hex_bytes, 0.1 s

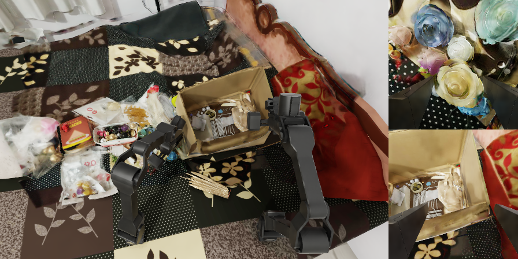R 265 687 487, 0 66 75, 100 -1 1, 86. L -151 948 462, -26 96 12, 53 3 85, 66. Camera 975, -1 85 53, 100 1 0

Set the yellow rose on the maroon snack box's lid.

8008008008008008000008068157F17EF8107FAA60
